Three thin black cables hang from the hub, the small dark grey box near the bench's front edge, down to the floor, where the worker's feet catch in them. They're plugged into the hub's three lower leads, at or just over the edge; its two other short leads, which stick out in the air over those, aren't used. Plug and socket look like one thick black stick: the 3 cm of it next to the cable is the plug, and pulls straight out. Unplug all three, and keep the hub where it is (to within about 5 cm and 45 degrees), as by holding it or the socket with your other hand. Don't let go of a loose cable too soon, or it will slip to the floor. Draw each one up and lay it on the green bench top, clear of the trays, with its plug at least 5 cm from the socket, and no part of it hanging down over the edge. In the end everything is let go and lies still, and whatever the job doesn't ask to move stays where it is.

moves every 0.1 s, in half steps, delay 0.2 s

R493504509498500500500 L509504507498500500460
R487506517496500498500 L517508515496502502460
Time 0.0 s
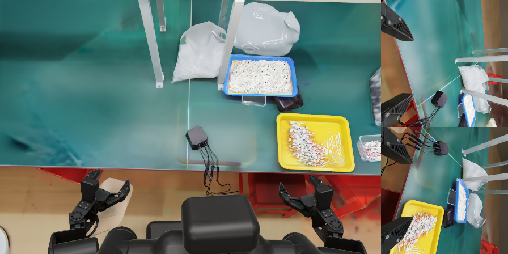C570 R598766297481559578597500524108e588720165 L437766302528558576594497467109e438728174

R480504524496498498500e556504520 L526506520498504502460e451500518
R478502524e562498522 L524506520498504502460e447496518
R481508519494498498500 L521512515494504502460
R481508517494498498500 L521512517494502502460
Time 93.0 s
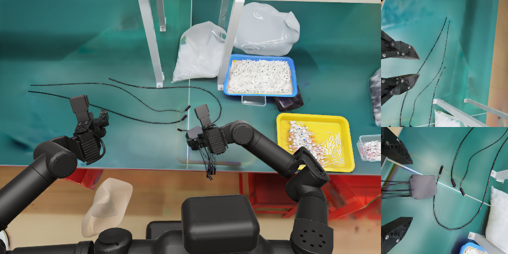C570 R521791344488592538595499532108e596733282 L419747351486572568598500521036e382680239

R529454484508510503500e547478489
R513474491504506502500e530478500
R506486500
R498494500
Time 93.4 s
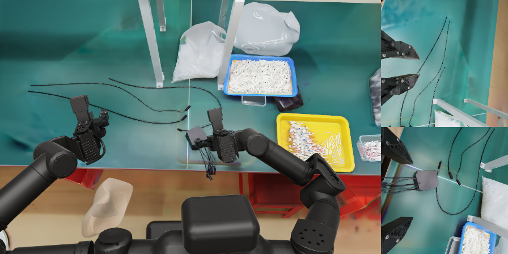C570 R528782341489589544597500524108e605733277 L419747351486572568598500521036e382680239

R496494500
R496494500
R496494500
R498496500
hold
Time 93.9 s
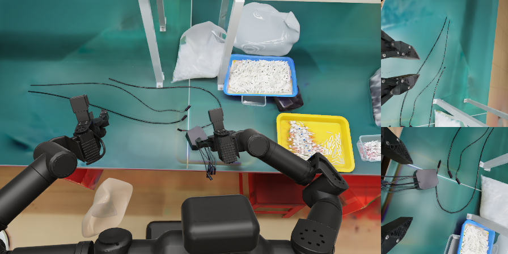C570 R528782341489589544597500524108e606732277 L419747351486572568598500521036e382680239

hold
hold
hold
hold
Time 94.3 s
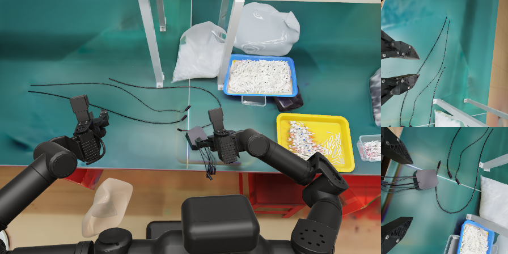C570 R528781341489589544597500524108e606732278 L419747351486572568598500521036e382680239

hold
hold
hold
hold
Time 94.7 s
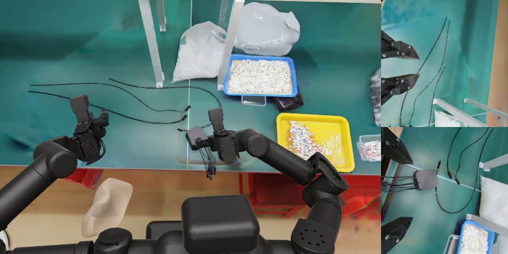C570 R528781341489589544597500524108e606731278 L419747351486572568598500521036e382680239

hold
hold
hold
hold
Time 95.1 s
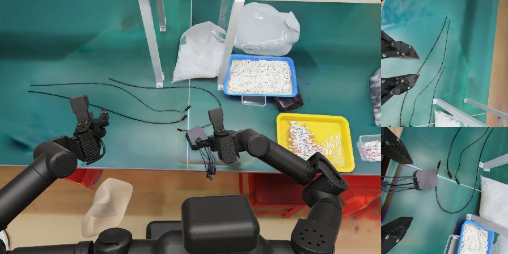C570 R528781341489589544597500524108e606731278 L419747351486572568598500521036e382680239

done
